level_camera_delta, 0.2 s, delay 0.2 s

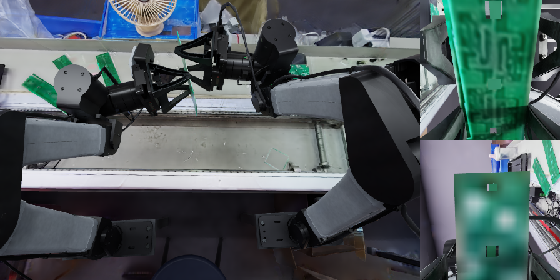R -45 373 296, -100 -1 8, -1 100 0, 64. L -41 376 245, 97 -5 25, -4 -100 -1, 46. Camera 682, 3 95 31, 100 -3 0

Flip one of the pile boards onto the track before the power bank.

R500501504499501500470 L500500500500499500496
